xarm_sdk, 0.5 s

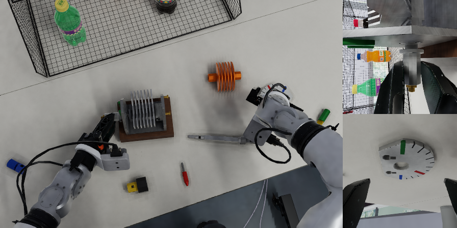R 362 -267 45, 38 -33 -86, 66 75 0, 81. L 375 106 62, 79 -56 -27, -29 5 -96, 18. Camera 87 22 917, 31 -5 -95, -17 -99 0
right.set_servo_cartesian([362.1, -267.2, 45.3, -179.7, 30.4, 139.1])
right.set_gripper_position(842)
left.set_servo_cartesian([375.4, 106.2, 61.7, -105.5, -6.8, -123.5])
left.set_gripper_position(185)

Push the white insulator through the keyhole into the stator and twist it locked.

right.set_servo_cartesian([361.9, -267.0, 45.4, -179.7, 30.3, 139.1])
right.set_gripper_position(849)
left.set_servo_cartesian([374.3, 96.0, 61.1, -105.7, -6.9, -123.4])
left.set_gripper_position(2)
